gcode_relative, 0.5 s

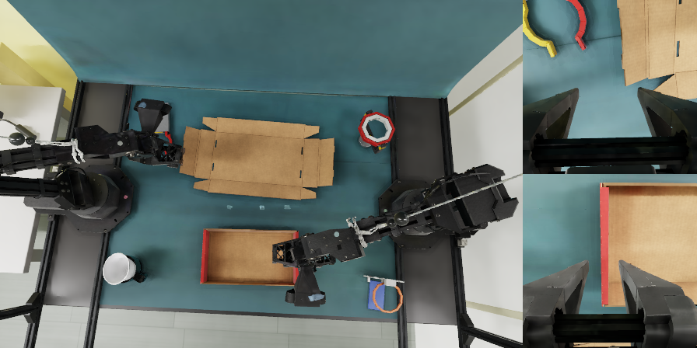R -144 -126 98, -11 1 -99, -3 100 1, 29. L 110 258 124, 17 -7 -98, -13 -99 5, 59. Camera -151 -23 1026, 24 1 -97, 5 -100 0

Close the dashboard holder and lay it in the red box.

T1 G91 G1 X0.0 Y0.0 Z0.0 A0.0 B0.0 C0.0 S29.5
T2 G91 G1 X27.0 Y33.5 Z-19.7 A1.1 B2.2 C11.9 S64.2
